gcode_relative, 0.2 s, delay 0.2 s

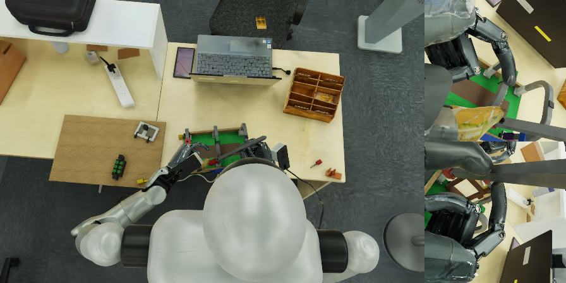R 315 -40 290, 15 95 27, 99 -14 -7, 10, tips 29 115 122, 18 132 131, 2 107 74, -19 110 78, -39 109 74. L 307 70 240, 6 -92 -39, -99 -9 7, 27, tips 55 -112 114, 58 -146 129, 28 -105 67, 7 -114 72, -12 -119 68. Camera -21 46 1323, 33 1 -94, 3 -100 0

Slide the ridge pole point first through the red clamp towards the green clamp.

T1 G91 G1 X-0.2 Y-2.9 Z1.4 A-0.1 B-0.1 C-0.3 S0.0
T2 G91 G1 X0.3 Y0.9 Z0.1 A0.0 B0.0 C0.0 S24.2
